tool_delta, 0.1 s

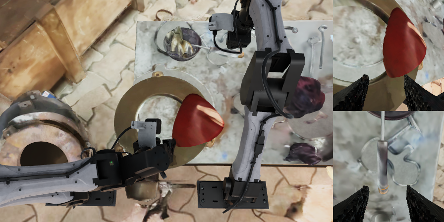R 212 706 521, -8 98 18, 13 -17 98, 54. L -12 728 174, 47 68 56, 87 -46 -17, 52. Camera 803, -1 94 35, 100 1 0

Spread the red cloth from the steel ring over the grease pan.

R501492504505500499499 L500500500500500500499
